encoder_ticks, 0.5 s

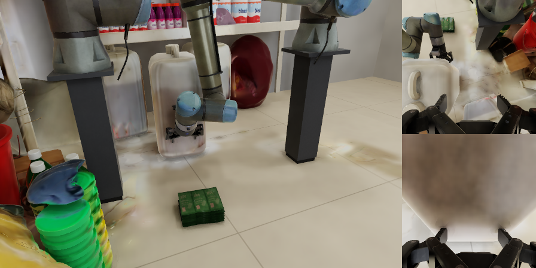R joints 167 -9 108 -197 -134 -100, 153 75 96, 69 -7 -72, -9 -100 1, 88. L joints -91 -74 -132 -74 90 6, 288 243 562, -16 2 -99, 10 99 0, 88. Camera -839 280 576, 88 -25 -42, -29 -96 -3
3953,1950,3275,-189,528,914,88,1013,1207,549,1205,3075,2114,88

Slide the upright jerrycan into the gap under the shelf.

3930,1930,3292,-209,525,888,88,1013,1207,549,1205,3075,2114,88
